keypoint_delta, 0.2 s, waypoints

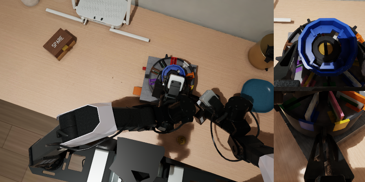R 190 833 163, -62 50 61, 70 0 72, 6. L 121 782 225, 22 42 88, 97 2 -25, 79. Camera 929, 0 98 22, 100 0 0

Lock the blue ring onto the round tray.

R500500500504500504496500496 L499491497461497511541500490
